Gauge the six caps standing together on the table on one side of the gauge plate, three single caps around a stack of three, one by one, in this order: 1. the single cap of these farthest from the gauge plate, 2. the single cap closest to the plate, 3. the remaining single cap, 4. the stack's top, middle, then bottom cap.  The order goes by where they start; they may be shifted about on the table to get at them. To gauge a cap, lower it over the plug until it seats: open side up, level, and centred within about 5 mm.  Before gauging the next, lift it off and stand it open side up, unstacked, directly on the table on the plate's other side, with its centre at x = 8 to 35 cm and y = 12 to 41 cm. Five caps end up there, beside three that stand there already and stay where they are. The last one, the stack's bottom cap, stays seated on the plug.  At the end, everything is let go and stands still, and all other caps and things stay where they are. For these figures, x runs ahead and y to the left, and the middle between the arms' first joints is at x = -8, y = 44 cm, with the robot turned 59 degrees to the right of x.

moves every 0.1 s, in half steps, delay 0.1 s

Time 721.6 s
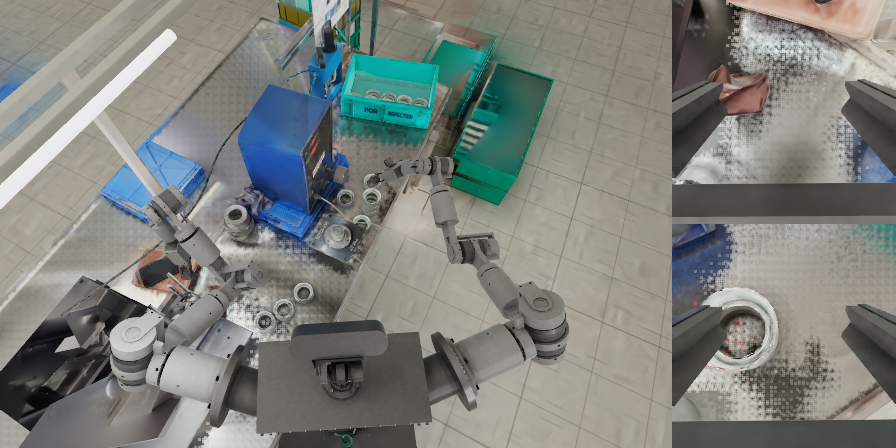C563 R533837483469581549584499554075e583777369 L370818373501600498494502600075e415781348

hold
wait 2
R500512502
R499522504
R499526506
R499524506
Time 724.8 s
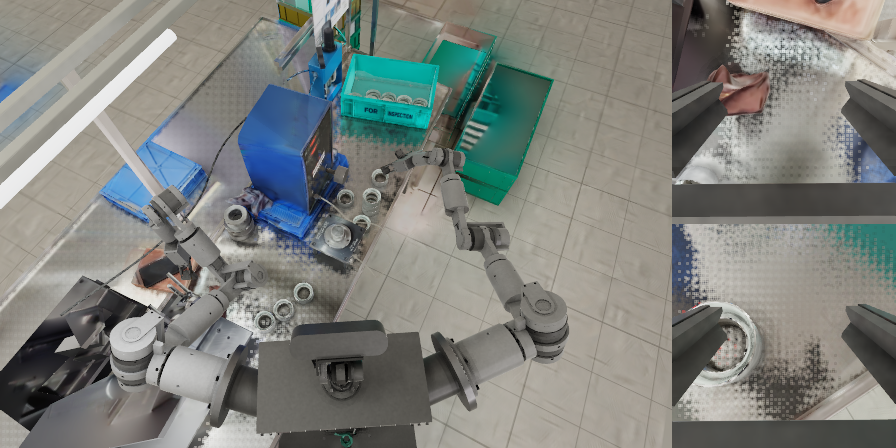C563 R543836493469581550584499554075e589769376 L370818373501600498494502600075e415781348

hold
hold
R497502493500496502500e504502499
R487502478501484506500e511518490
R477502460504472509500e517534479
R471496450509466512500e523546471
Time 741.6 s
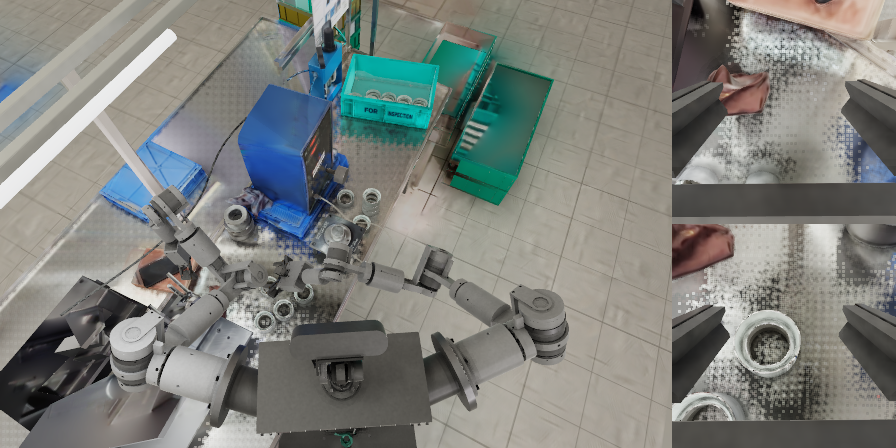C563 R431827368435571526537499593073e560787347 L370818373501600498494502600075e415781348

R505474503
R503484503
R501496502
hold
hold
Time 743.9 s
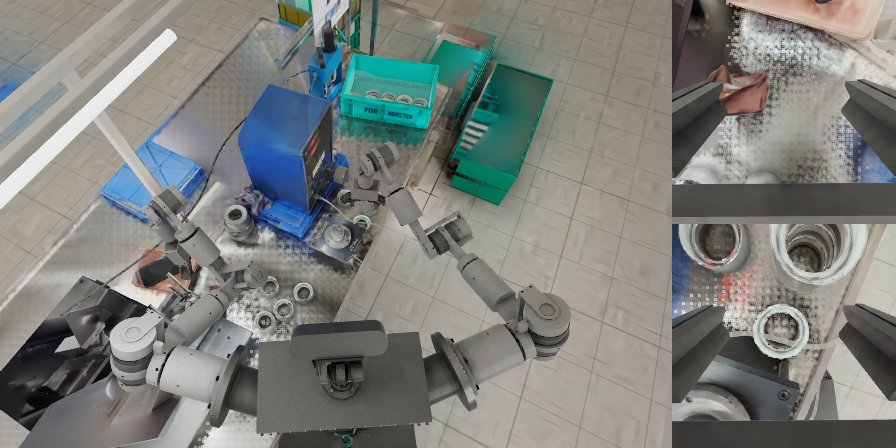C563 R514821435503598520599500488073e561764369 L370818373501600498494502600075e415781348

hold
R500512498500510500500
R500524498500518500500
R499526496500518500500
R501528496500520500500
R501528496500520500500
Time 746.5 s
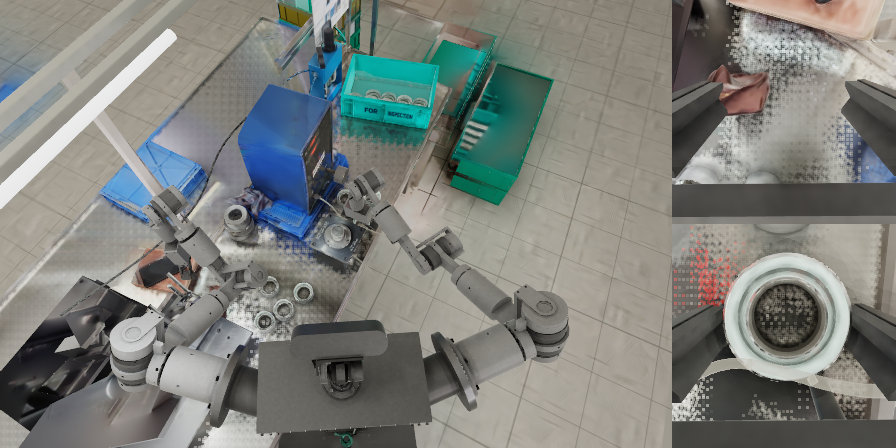C563 R512847429509598517588500453071e556772360 L370818373501600498494502600075e415781348

R500500500500500500489
R500500500500500500495
R500500500500500500495
R500488500500500500495
R500476500500500500505
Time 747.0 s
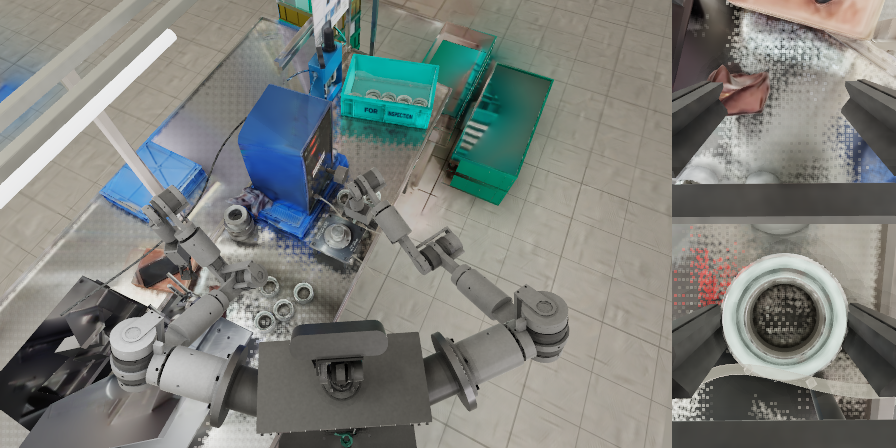C563 R512847429509598517588500453068e556772360 L370818373501600498494502600075e415781348

R506474501500494500500
R510476502500490500500
R512478501500488500500
R514478501500486500500
R514478501500486500500
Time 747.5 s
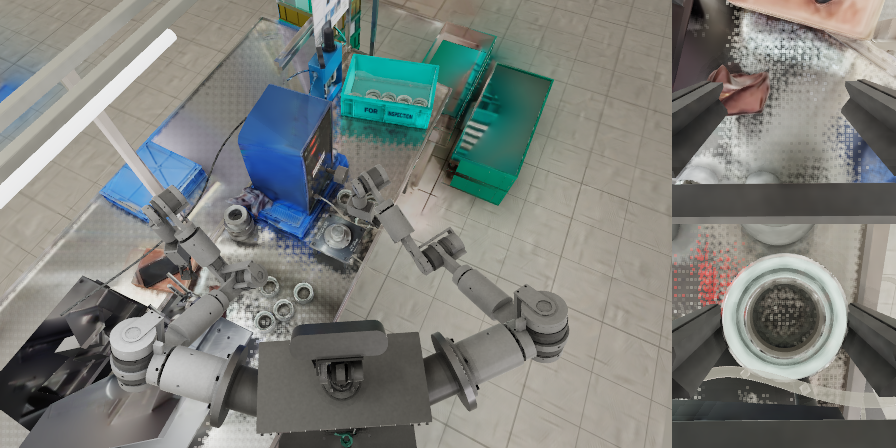C563 R514842428508598517592499460068e558773360 L370818373501600498494502600075e415781348

R516478502500486500500
R514478501500486502500
R514478501500488502500
R514478501500486500500
R514476501500486500500
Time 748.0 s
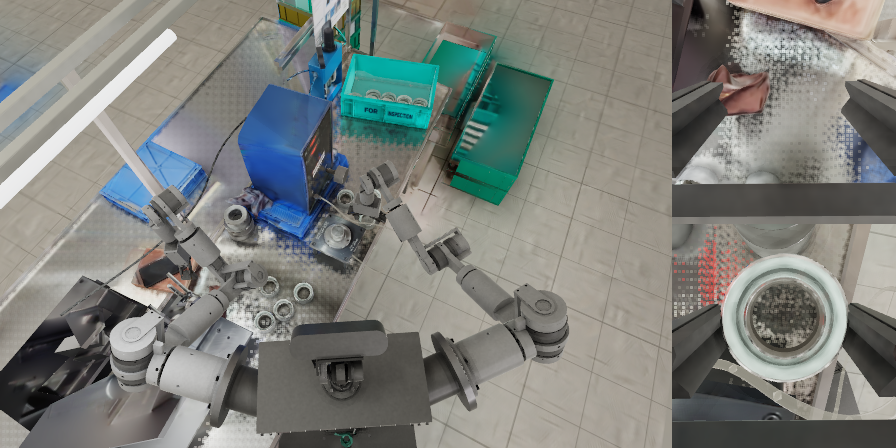C563 R518836429506598518596499473068e562775361 L370818373501600498494502600075e415781348

R512476501500486500500
R510476500500484500500
R508474502500478500500
R506474501502474500500
R504472501502474500500
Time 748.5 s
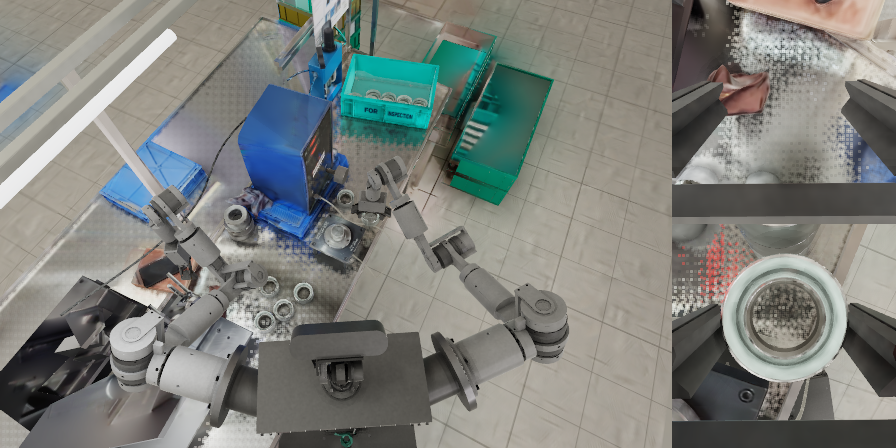C563 R521829429502598519600499491068e566775363 L370818373501600498494502600075e415781348

R502472500500474500500
R500472502500474500500
R500472502500474500500
R500474500500474500500
R500472502500474500500
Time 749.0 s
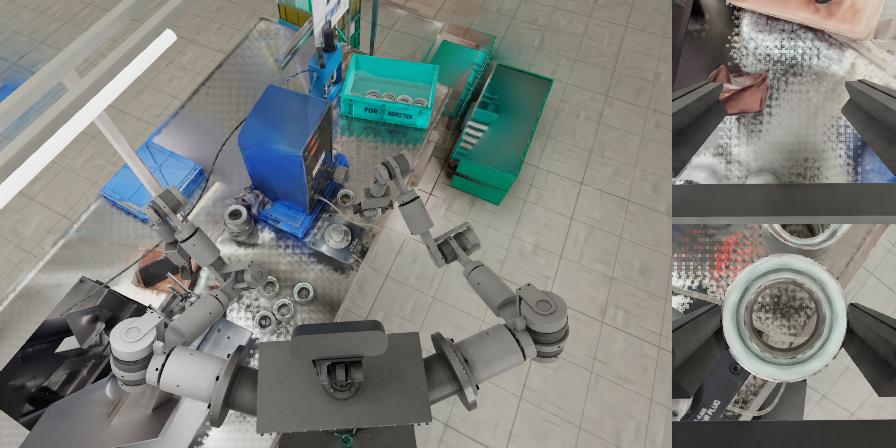C563 R521822428498598519599499516068e569774366 L370818373501600498494502600075e415781348

R500472502500474502500
R500472500500474502500
R500474500500474500500e499490506
R500472502500474500500e495490505
R500472500500476500500
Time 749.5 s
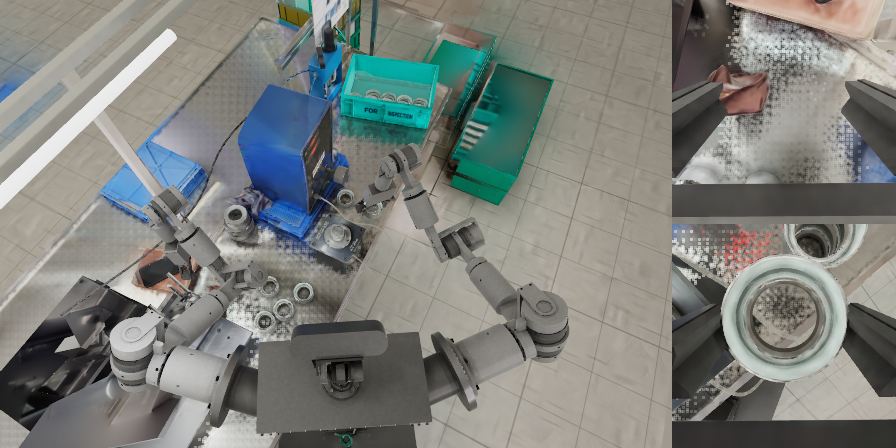C563 R521815429493598517591499541068e571771369 L370818373501600498494502600075e415781348

R498472500500474500500
R500484502500486500500
R500494502
hold
hold
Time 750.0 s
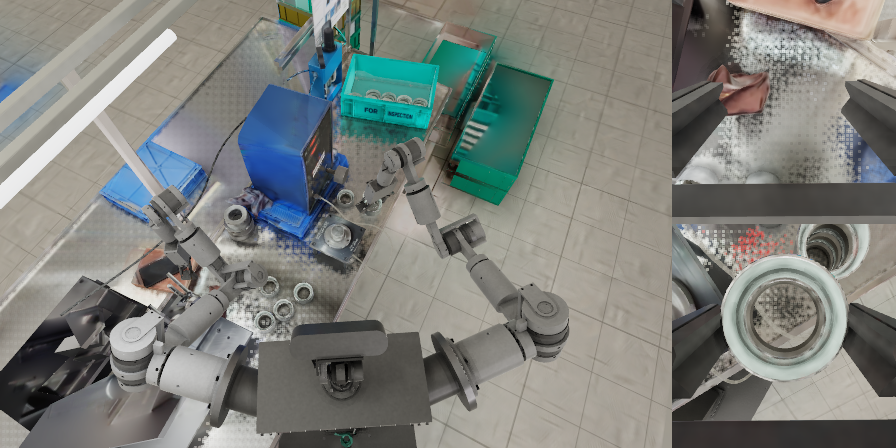C563 R521811428491598516585499553068e569769370 L370818373501600498494502600075e415781348

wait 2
R458498478500486500500e476498488
R368492424500454502500e418488464
R306484374500432502500e377478438
R342482387500444500500e398478443
R430490449500476500500e455488473
R486496491
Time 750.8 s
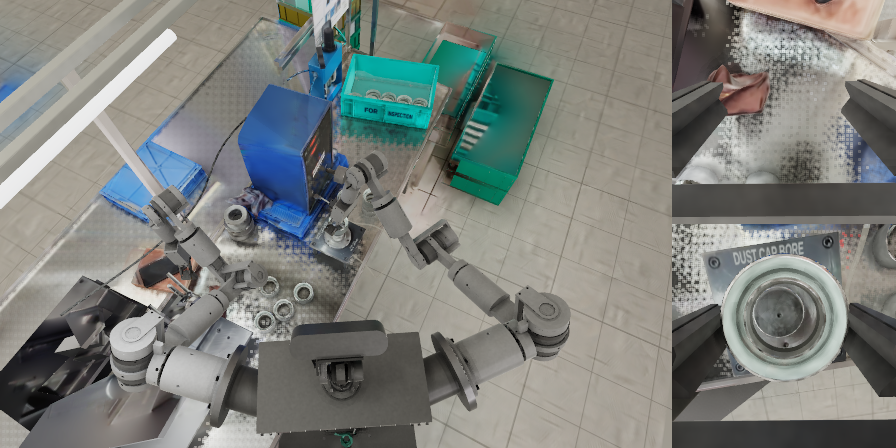C563 R490808408485598511558500582068e552765361 L370818373501600498494502600075e415781348

hold
hold
hold
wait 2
R502512499
R502524499
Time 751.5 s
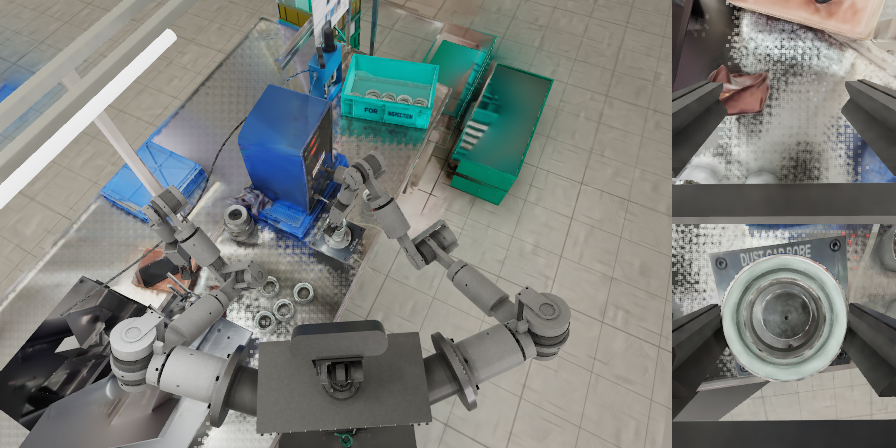C563 R489808407485598511557500582068e551765361 L370818373501600498494502600075e415781348

R502528499
R503526497
R502514499
R500514500
R500518500
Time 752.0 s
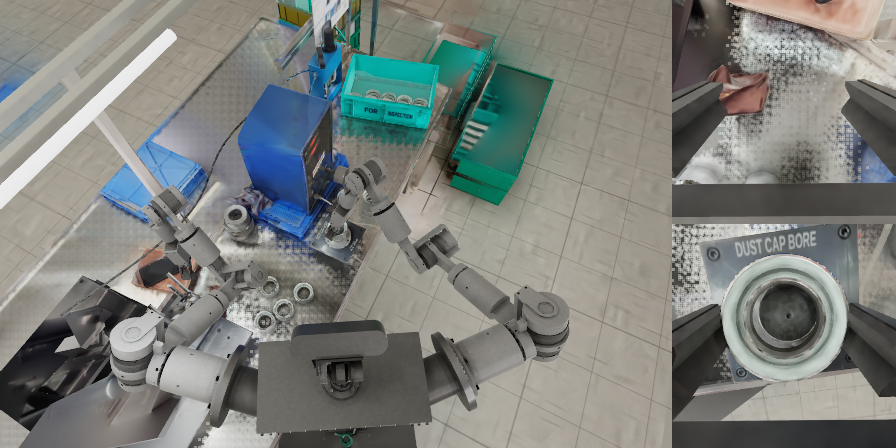C563 R490814406485598510557500582068e552769359 L370818373501600498494502600075e415781348

R500516500
R500516500
R500516500e513508505
R500514500e513508505
R502512500
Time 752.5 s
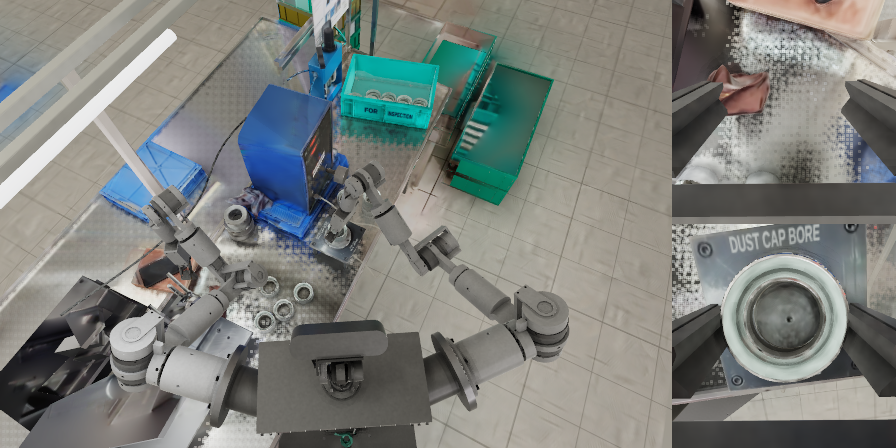C563 R490818406485598511557500582068e554771359 L370818373501600498494502600075e415781348

R500510500
R500510500
R500510500
R500510500
R500508500
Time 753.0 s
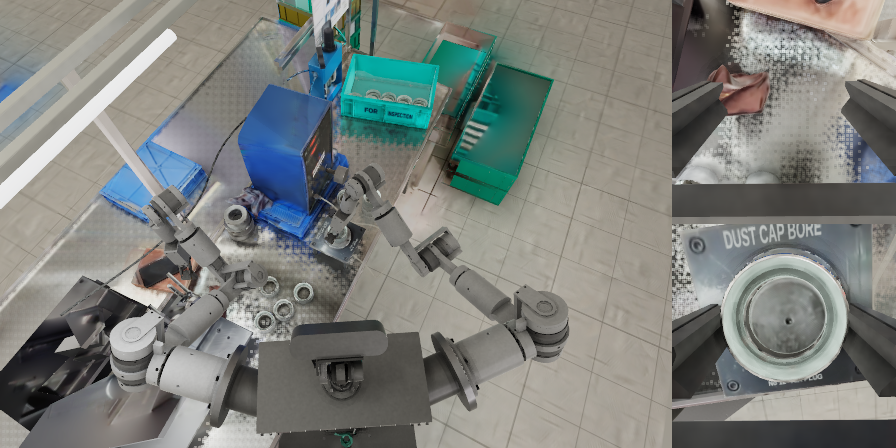C563 R490821406485598510558500582068e555772358 L370818373501600498494502600075e415781348

R500506500
R500504500
R500504500
R500506500
R500506500e511502507
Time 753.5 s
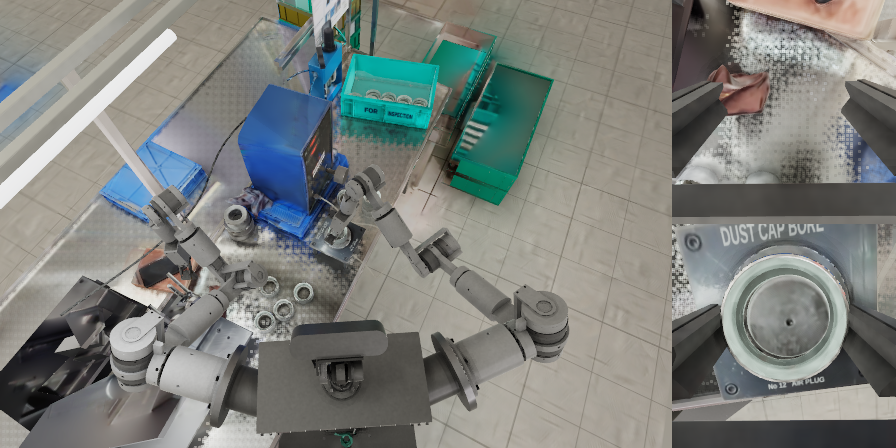C563 R490823406485598510558500582068e555773358 L370818373501600498494502600075e415781348

R500506500e511502507
R501504502
R500504502
R500504500
R500504500
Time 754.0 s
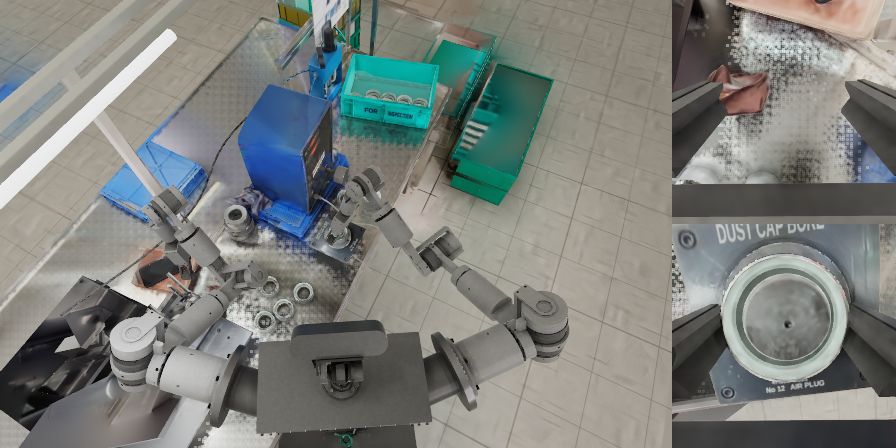C563 R490824407485598511557500582068e556773359 L370818373501600498494502600075e415781348

R500506500
R500504500
R500504500
hold
hold
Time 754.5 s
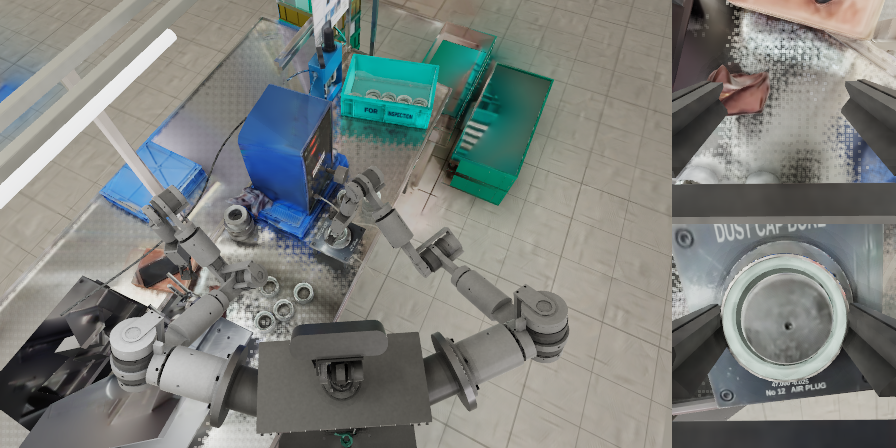C563 R490825407485598511558500582068e556773358 L370818373501600498494502600075e415781348

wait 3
R498454501e482482500
R497372497e448444502
R498358489e444436501
R498426491e471468499
R499484498
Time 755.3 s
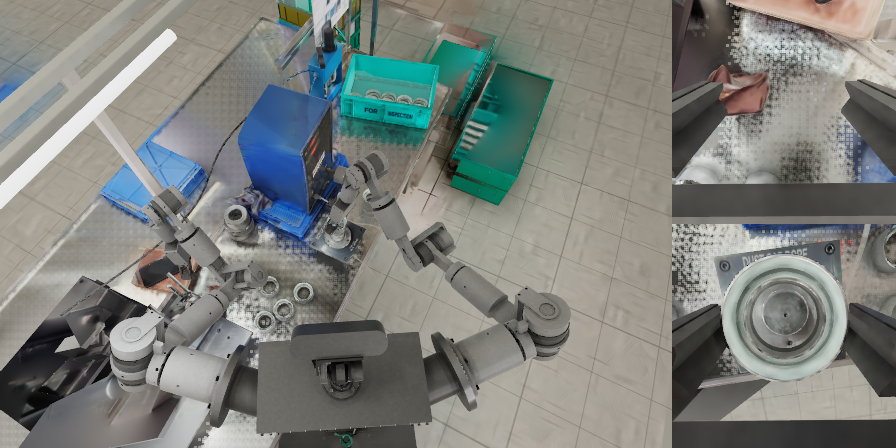C563 R490803406484598512558499582068e549764359 L370818373501600498494502600075e415781348

hold
hold
hold
hold
hold
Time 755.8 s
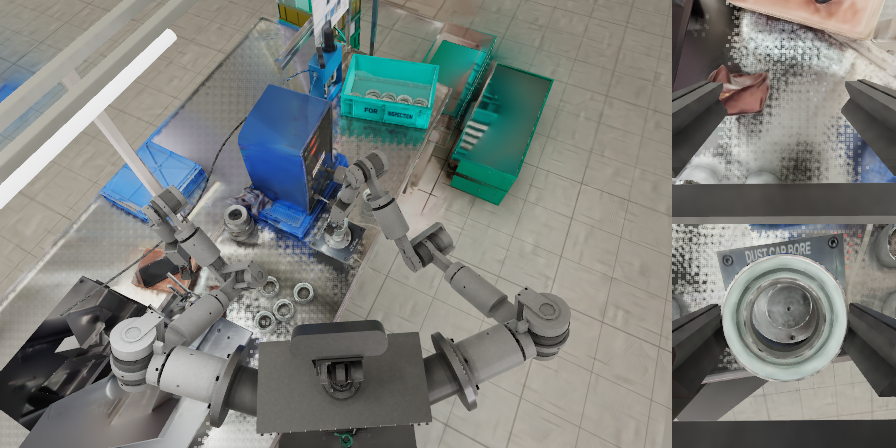C563 R490804406485598510558500582068e548764359 L370818373501600498494502600075e415781348

R495502497502496500500e502506499
R481508485506488501500e505514495
R463520465510478502500e512524493
R448534441512470503500e516534492
R442548415510460502500e521538490
R446562387506452499500e523542489
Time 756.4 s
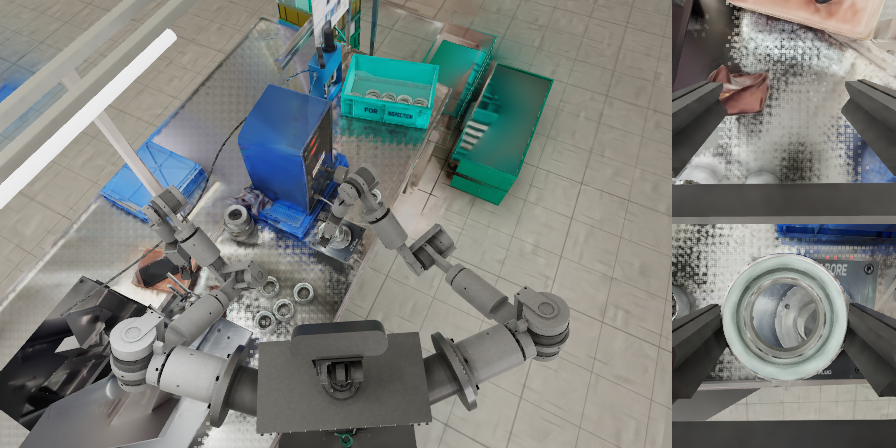C563 R481809396481597515541494591068e551770357 L370818373501600498494502600075e415781348

R458576363500450498500e527542488
R474586346497450497500e530542486
R494588342493454494500e529540488
R512580353491460494500e525532489
R519562383491468494500e520524492
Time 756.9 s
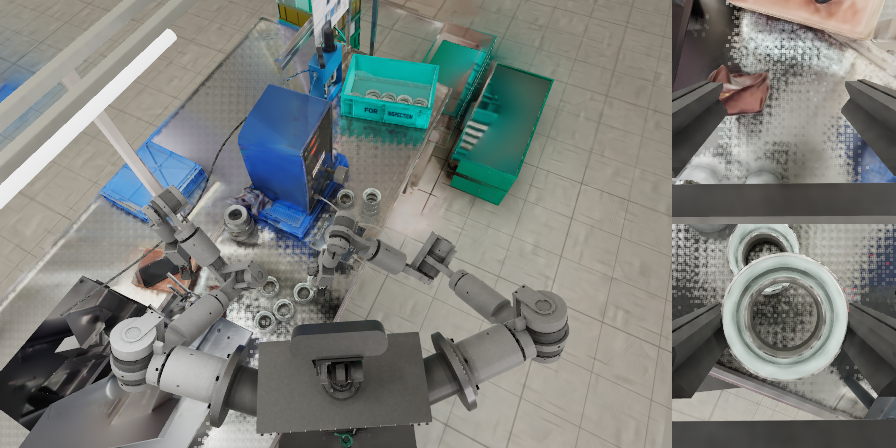C563 R474830358479598504498496600068e557780354 L370818373501600498494502600075e415781348

R516538430493482494500e512514494
R506514473497494497500e504504499
R501502494
hold
hold
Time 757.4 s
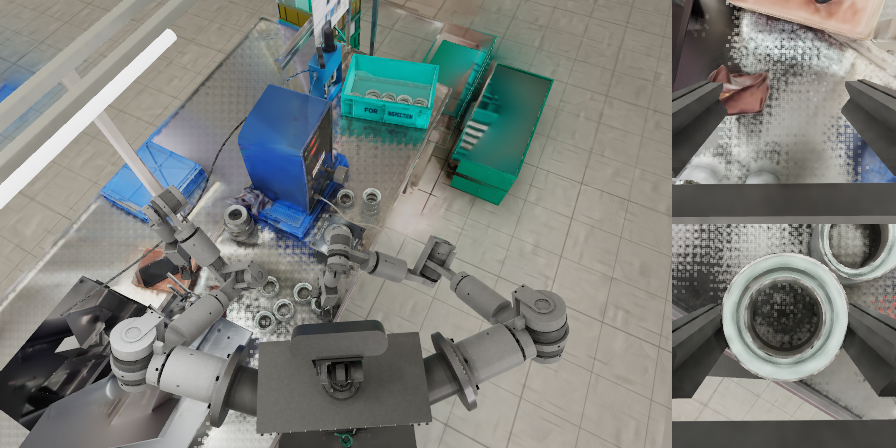C563 R477837346482598498486500599068e560783353 L370818373501600498494502600075e415781348

hold
R500510500
R500520500
R500524500
R500526500
R500526500
R500524500
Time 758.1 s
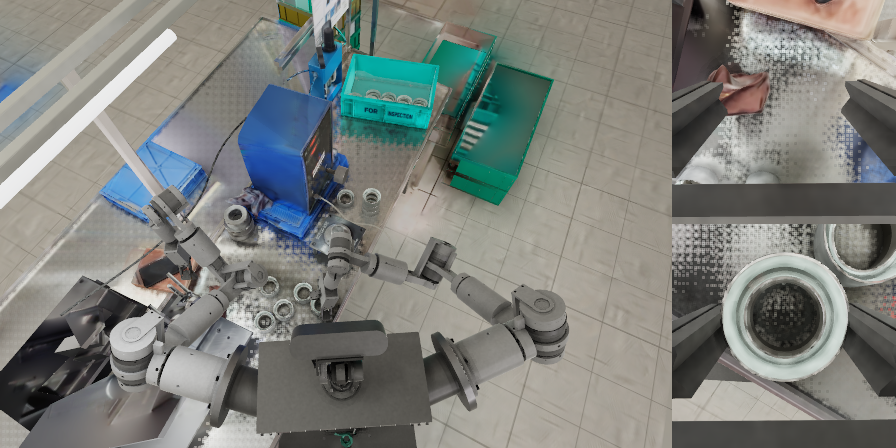C563 R476841345481598498486499599068e561784352 L370818373501600498494502600075e415781348

R502522500e508516483
R501522502e506518483
R500520500
R500518500
R500510500500500500514
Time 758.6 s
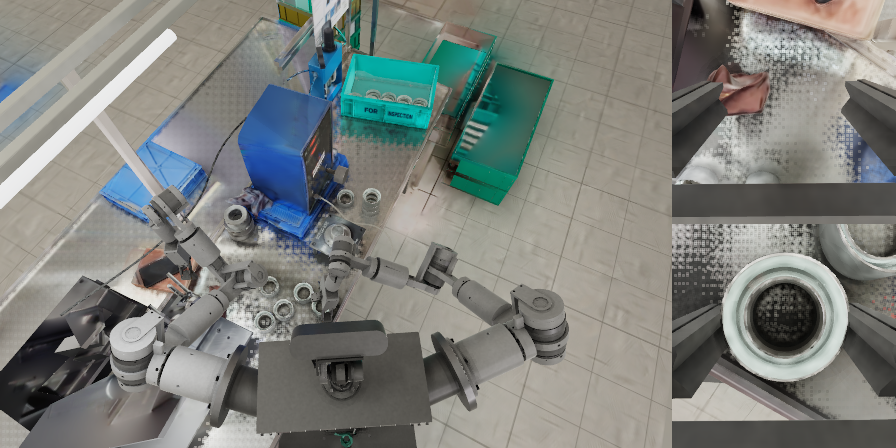C563 R477847346482598498486500599068e563788349 L370818373501600498494502600075e415781348

R500502500500500500507
R500500500500500500506
hold
hold
hold
